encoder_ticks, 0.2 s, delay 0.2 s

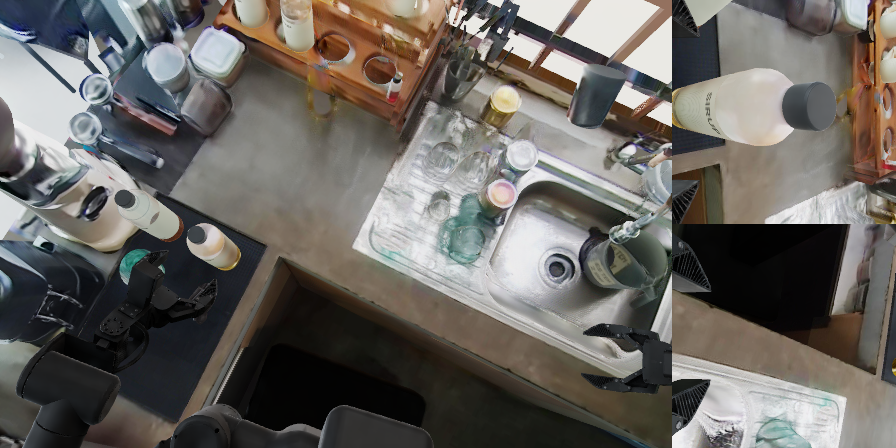R joints -46 -85 47 -86 -42 -13 96, 369 -367 191, -17 68 -71, 97 23 -1, 75. L joints 86 27 100 -155 91 48 -11, 243 409 204, 72 -11 -69, -14 -99 1, 108. Camera 217 104 1253, 19 7 -98, 37 -93 0
1522,1077,2583,1067,1566,1905,3136,75,3021,2351,3184,287,3085,2589,1923,108

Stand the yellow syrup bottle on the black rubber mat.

1522,1077,2583,1067,1566,1905,3136,76,3018,2311,3190,277,3062,2591,1884,108
